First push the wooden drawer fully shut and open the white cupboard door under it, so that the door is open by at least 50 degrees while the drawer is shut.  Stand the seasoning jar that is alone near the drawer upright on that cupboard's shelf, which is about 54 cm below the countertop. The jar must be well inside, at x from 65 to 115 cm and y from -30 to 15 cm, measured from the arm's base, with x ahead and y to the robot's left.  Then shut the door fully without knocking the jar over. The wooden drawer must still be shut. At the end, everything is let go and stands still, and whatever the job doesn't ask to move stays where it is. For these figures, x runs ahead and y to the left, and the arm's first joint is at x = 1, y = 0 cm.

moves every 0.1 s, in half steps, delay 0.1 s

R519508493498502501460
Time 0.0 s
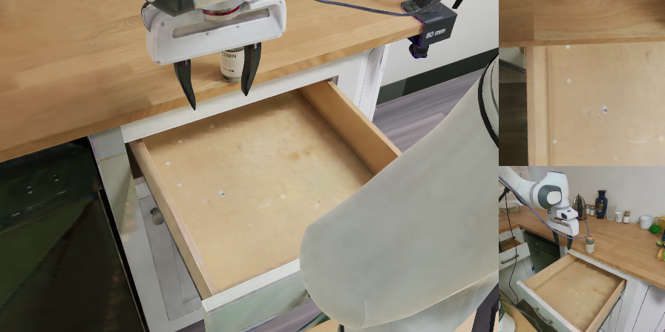C546 R487624411497600500591503542080e542507319

R537514485497504503460
R577528471495508509460
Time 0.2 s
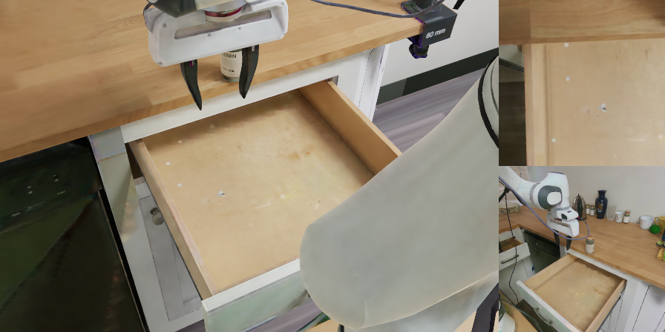C546 R489626411497600499591503541056e542507318

R600534463496510511460
R616542455494512511466
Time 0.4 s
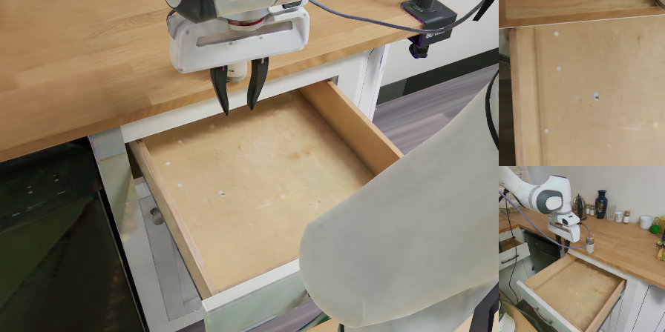C546 R498629408494600497592507538025e545508315

R610542458494512511484
R609540459494510511500
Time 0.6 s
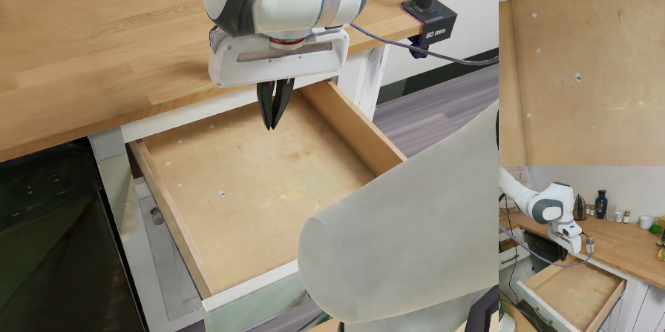C546 R510633403490599494594511533000e548508310

R611540460493510510500
R611540460493512510500
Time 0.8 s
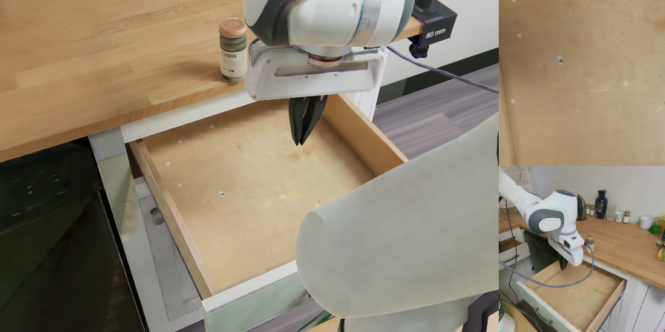C546 R521637399486599492594516529000e550509306

R612540461493512510500
R612540461494510511500
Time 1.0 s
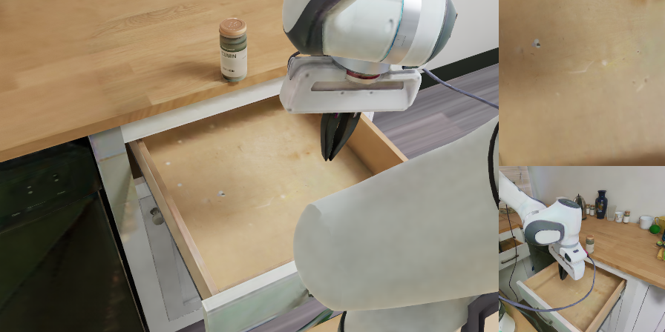C546 R533642394482598490595520524000e551510304

R613542459493510510500
R611544460493510510500
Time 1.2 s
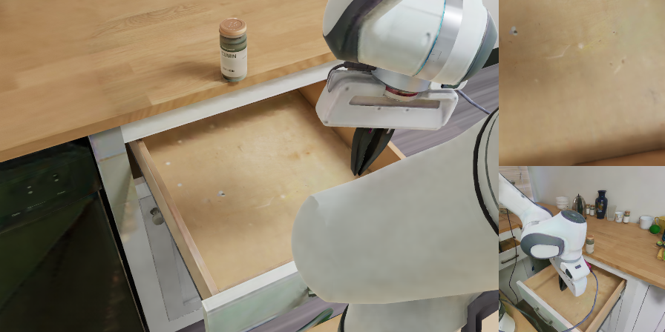C546 R545646390477597489595524519000e552510305

R609546460494510507500
R592556455497510508500
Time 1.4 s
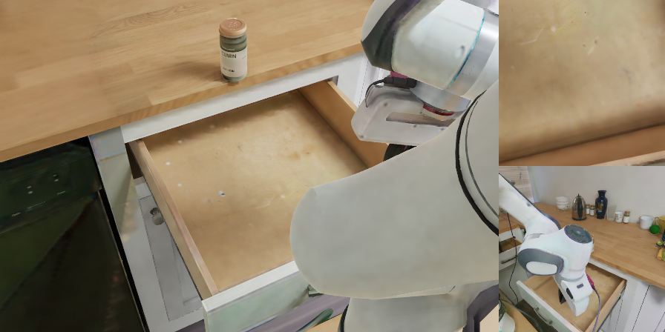C546 R556650385474596487595528514000e552509308

R576566450502508508500
R541582461508504507500
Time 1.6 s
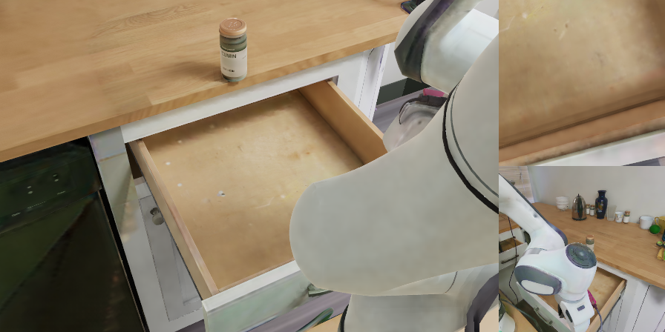C546 R565656380471595487595531511000e554509314

R520590477511504506500
R498582501511502504500
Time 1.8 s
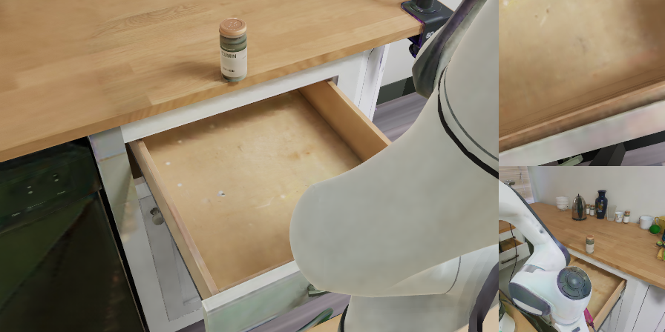C546 R569664376467594491594533510000e555509323

R498568514510502502500
R492538530511502504500
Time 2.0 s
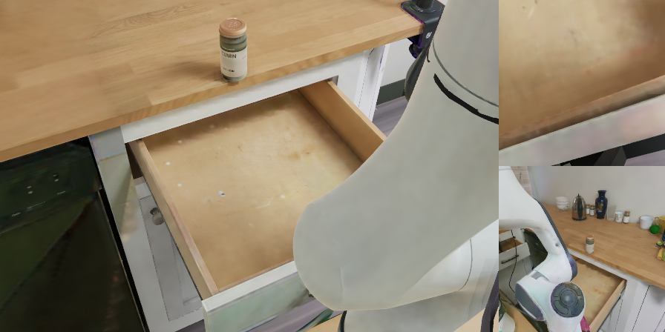C546 R569672375467594494594534510000e553510338

R493522528509500505500e466518569
R489510525506498504500
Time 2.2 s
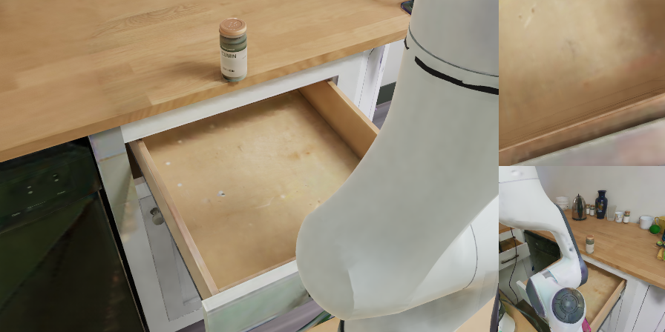C546 R568676378465594497593535511000e549512348

R488502526505498502500
R484502536509500505500
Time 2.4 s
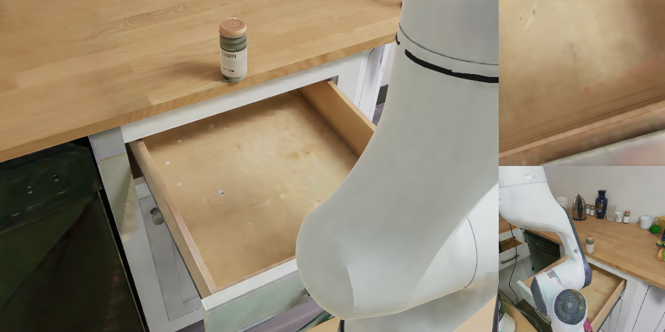C546 R567677380465594498593535513000e547513351

R480506542509500505500
R471508557514502507500
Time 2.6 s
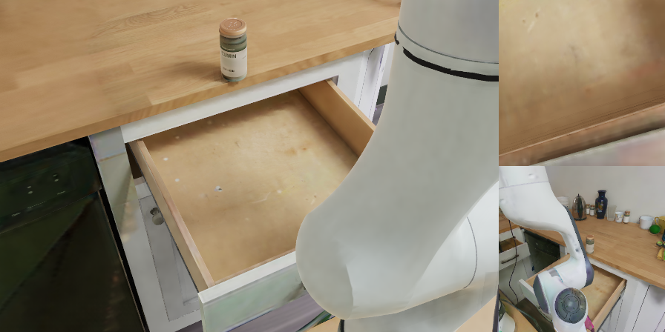C546 R566677383464593500592536514000e546514353

R467508571518502509500
R458508590524502513500
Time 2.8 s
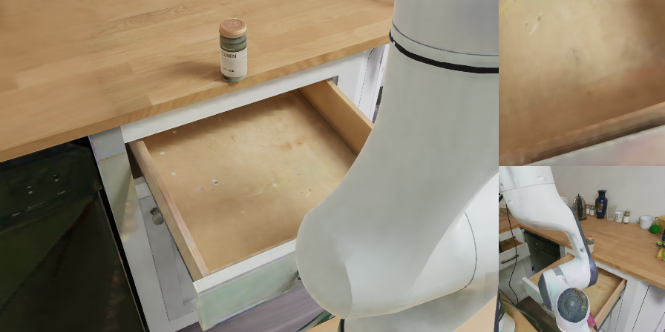C546 R563678388462592505592537515000e544515356

R453508599526502514500
R453508603527504512500
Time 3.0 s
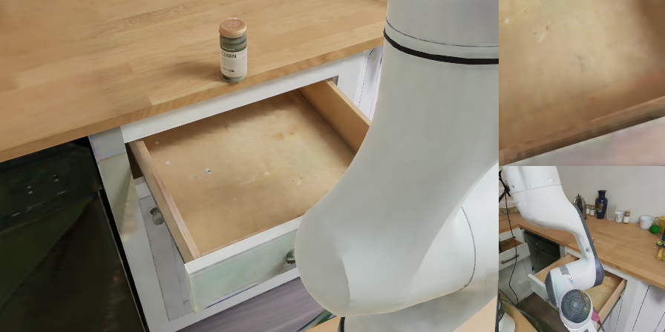C546 R559678397457589513590540518000e542517360

R452508601527504512500
R452508601528502513500
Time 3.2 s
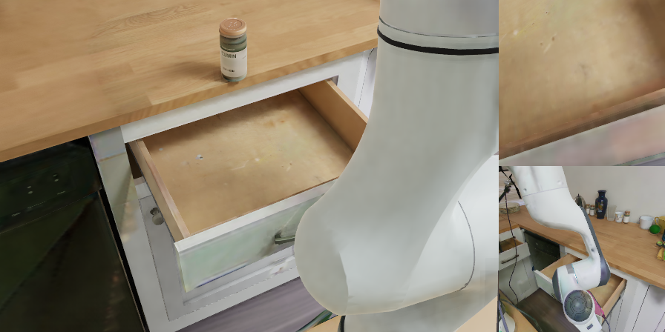C546 R554679407454586521588542521000e541519364

R452510601528502513500
R454510601528502509500
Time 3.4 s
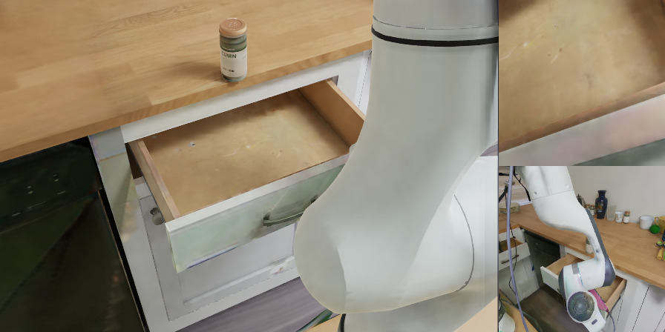C546 R549680417450581530586544525000e539522368

R452510601530502508500
R452510601531502505500
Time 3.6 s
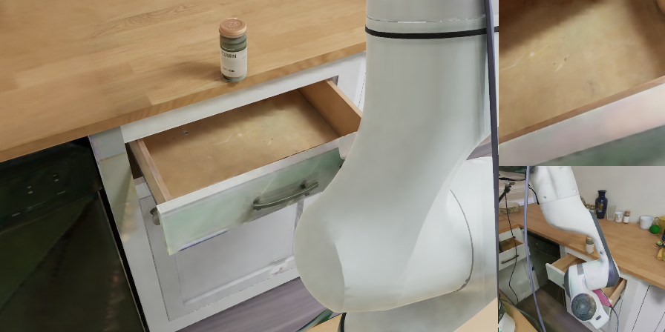C546 R544681427448576538585544529000e537525372

R452510601532502503500
R453510599531502501500
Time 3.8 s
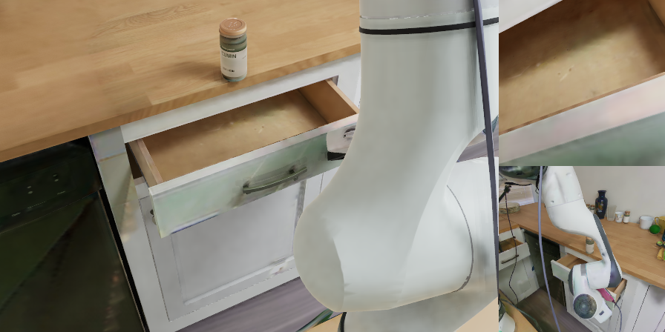C546 R539681437446570546584542534000e536529376

R451508600532502503500
R457508593529502502500
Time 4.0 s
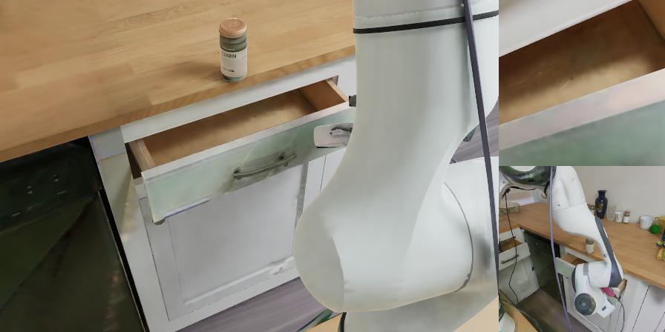C546 R534682446446564554584538538000e534532380

R460510585524504500500
R469506567517504499500
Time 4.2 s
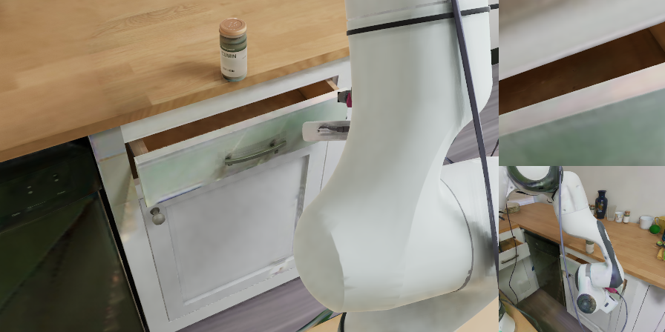C546 R530683455446558561584535541000e532536383

R475502556513502499500e496518515
R485500534508502498500e502512510
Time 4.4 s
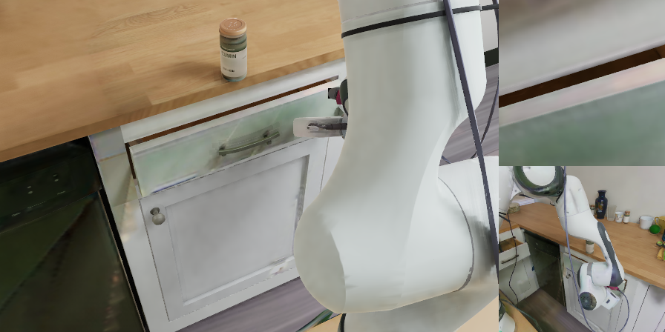C546 R527683462447555564585532542000e530539385

R492500521
R498500510
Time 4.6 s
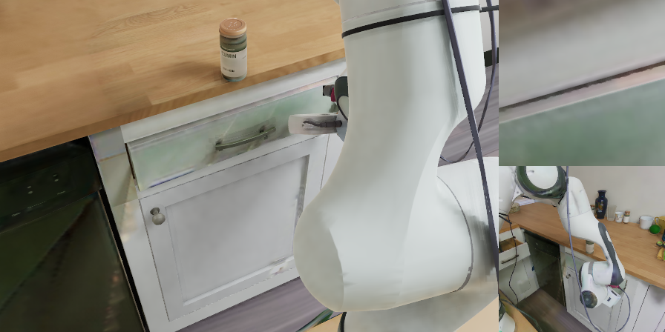C546 R526684464448554566585531542000e530540385

R499500507
R499500507
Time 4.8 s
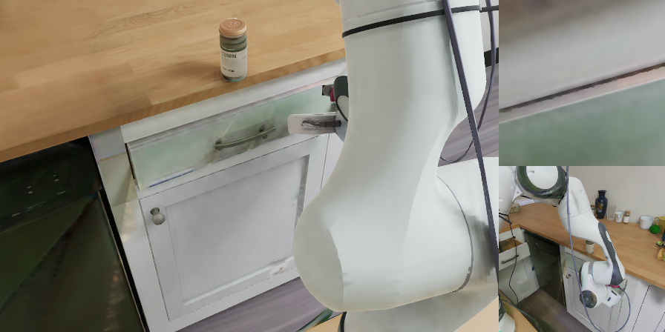C546 R525684465448554566585531542000e530540386

R498500505
R500500504
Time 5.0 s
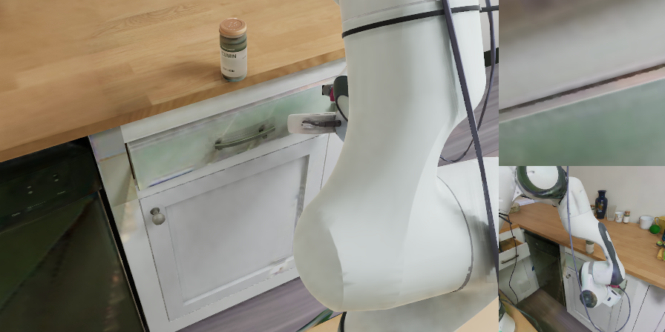C546 R525684465448554566585531542000e530540386

hold
hold
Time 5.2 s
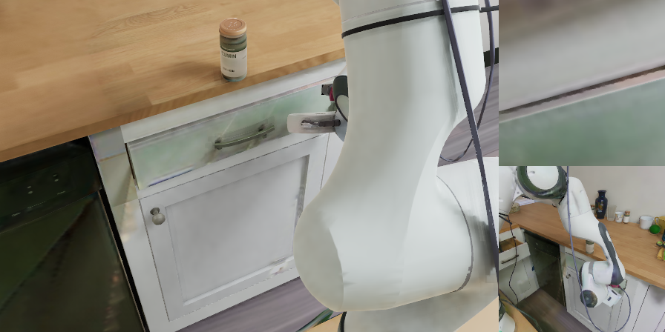C546 R525684465448554566585531542000e530540386

R498500505
R494500511
R494500511
R494500511
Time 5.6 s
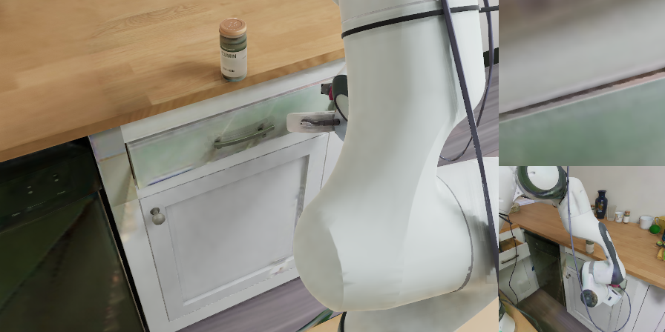C546 R525684466448554566585531542000e530540386

R494500511
R494498511
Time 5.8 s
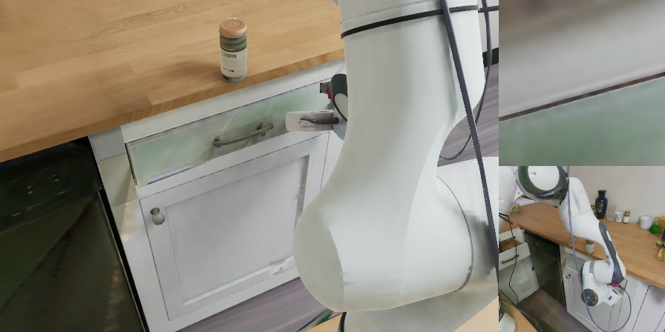C546 R525684467448554566585531542000e530540386

R491498515
R488498521
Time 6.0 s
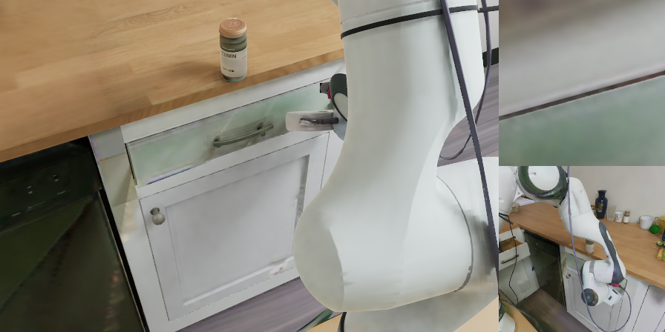C546 R525684467448554566586531542000e530541386

R488496521
R500500500500500500500
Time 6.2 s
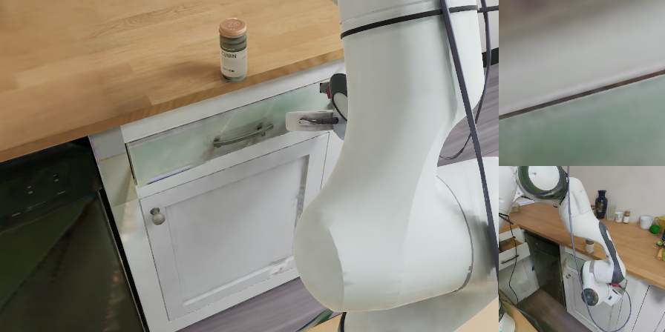C546 R525684467449555566586530541000e530541386

R500500500
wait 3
R503508479
R508516459
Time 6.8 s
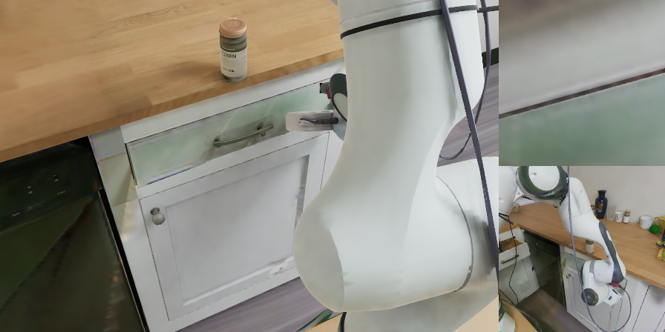C546 R525684466449555566586531541000e530541386

R491530429498500501540
R472536416495498504540
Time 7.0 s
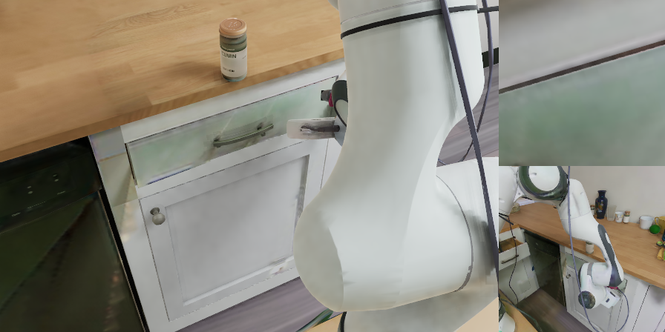C546 R525687461449555566586531541005e530541386

R435540416492496506540
R420540427490496507521
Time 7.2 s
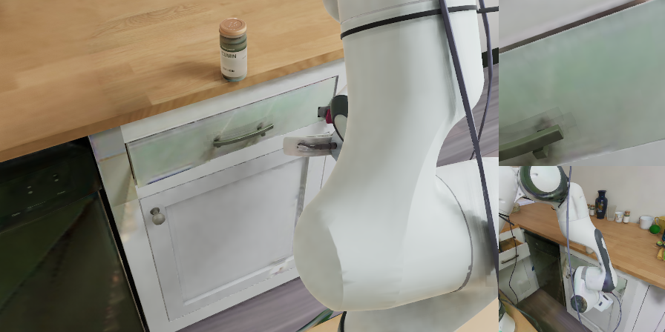C546 R521691452447556564585534541037e529542387

R403538437490496507508
R398540437488496508500
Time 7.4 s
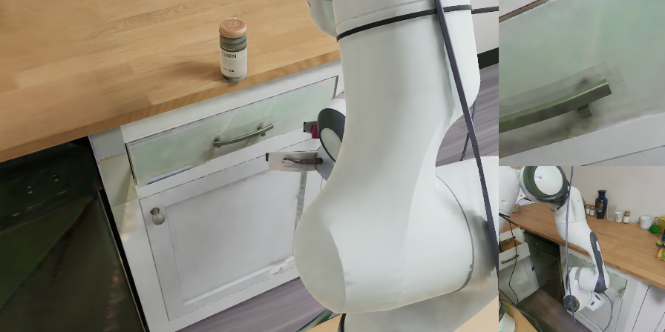C546 R512695445444556561583538541051e526543387

R396540438488498508500
R399540439486498509500
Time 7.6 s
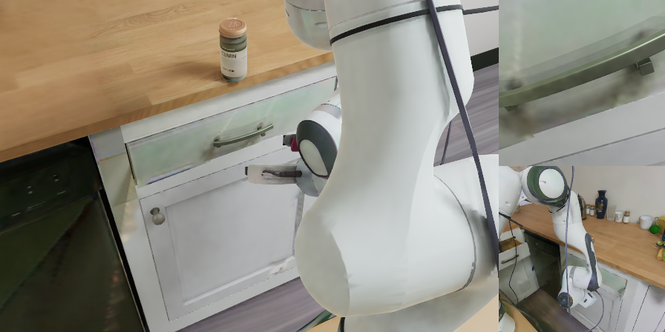C546 R501699439442557558581542541052e522545388

R399540439486496509500
R400540441488496508500
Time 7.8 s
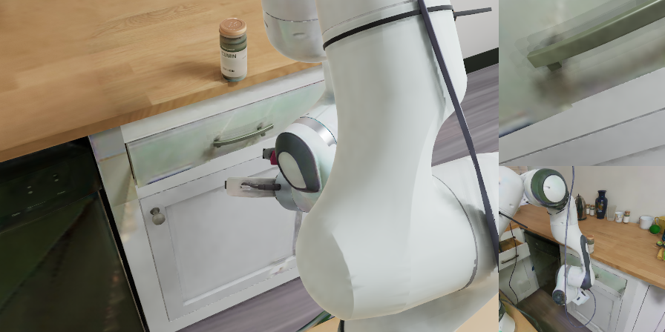C546 R490703432439558554579547539052e518548388

R401542442488496508500
R397542440488496508500
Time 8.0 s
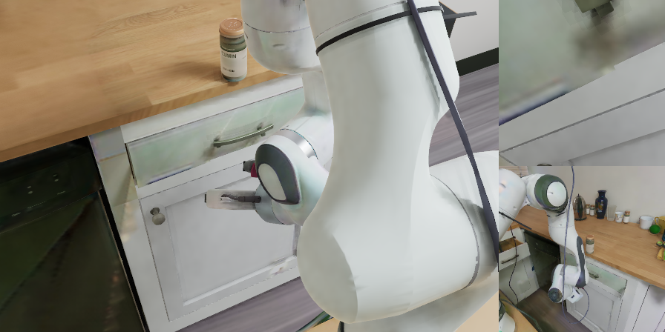C546 R479707426436558551577551538052e514551388

R408536448488496508500
R419532454489498505500
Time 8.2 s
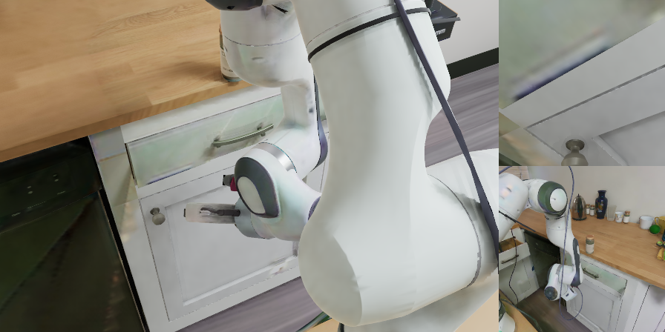C546 R469711419433558547575555537052e510555389

R451520470493498503500
R469514481e503514507
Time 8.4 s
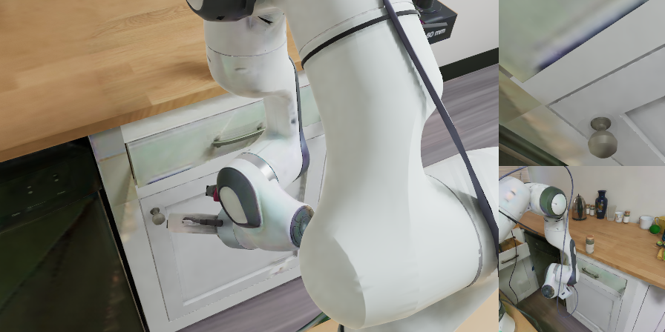C546 R461714415432558544573558536052e507558389

R490506493e510506508
hold
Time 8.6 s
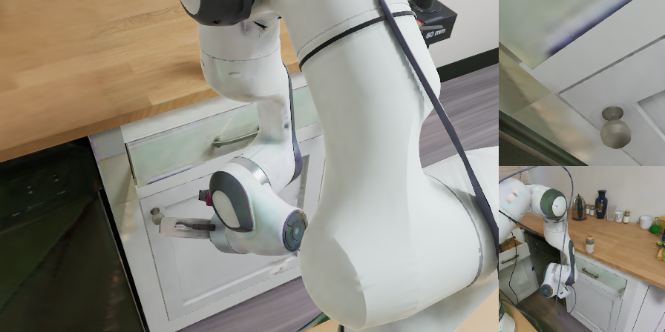C546 R458715413431558544573559536052e506559389

hold
hold
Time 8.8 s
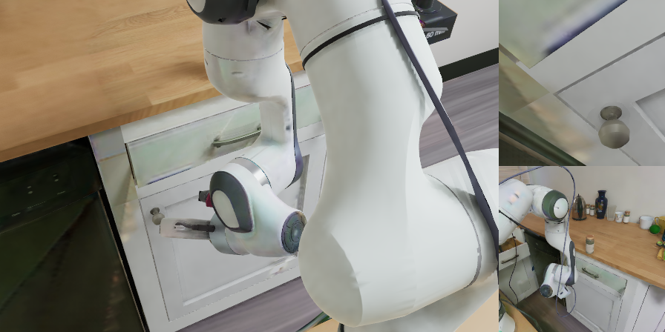C546 R459716414432558544573559536052e507560390

hold
hold
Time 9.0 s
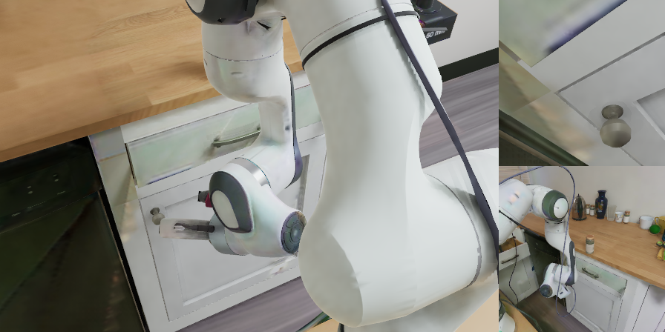C546 R458716413432558544573558536052e507560390

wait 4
R492502512498500501500
R482504524
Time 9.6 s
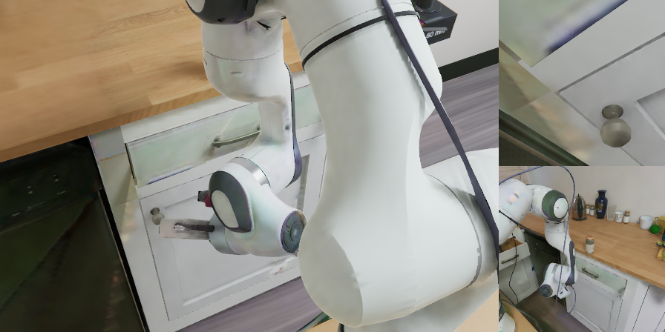C546 R458716414432558544573558536052e507560390

R464512545
R453522555498498501500
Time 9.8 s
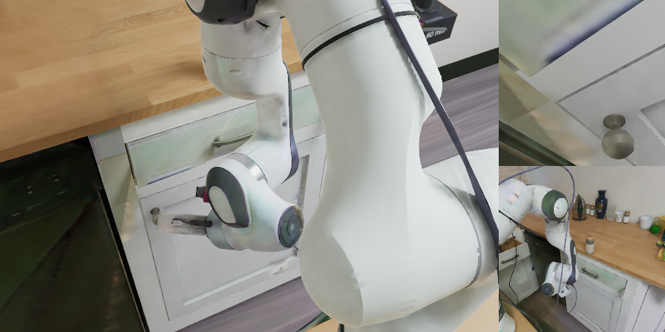C546 R456716417432558544573559536052e507560390

R456530542
R468530526
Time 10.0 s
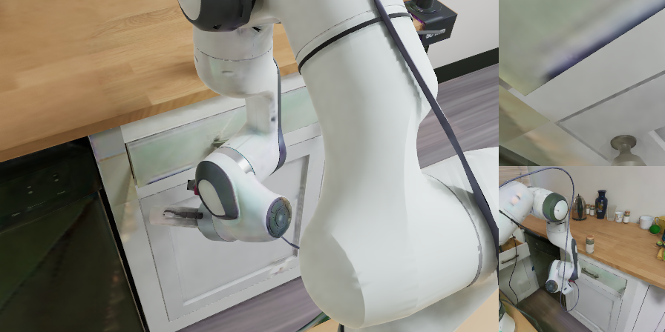C546 R451718423431558543572559536052e505563390

R482520508e509524514
R488512508e515516513
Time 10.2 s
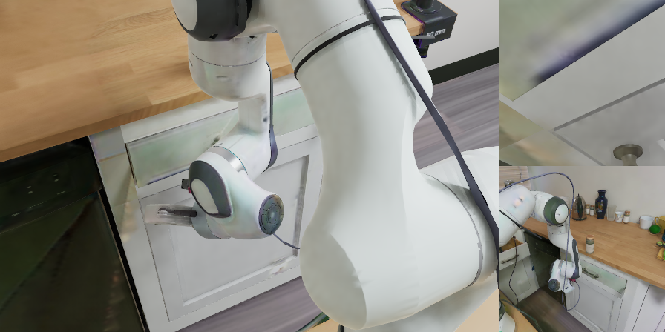C546 R448720424431558542572559536052e504566390

R497506508500500500472
R502504504500500500472
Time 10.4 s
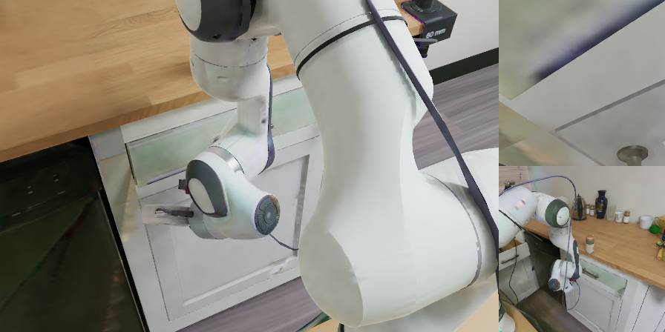C546 R448721425431558543572559536046e505567391

R498504496500500500484
R497504499500500500495
